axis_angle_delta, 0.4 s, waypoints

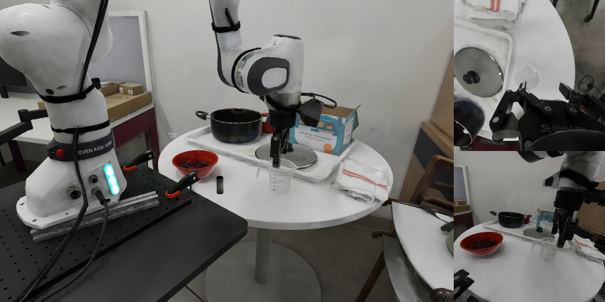R 442 -229 123, 9 3 -100, -94 -32 -10, 84. Camera -217 -611 482, 68 61 -40, 67 -74 0

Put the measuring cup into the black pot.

position: 0.6 0.1 -4.7; rotation: -0.51 -0.15 0.84 0.4; gripper: 4.5
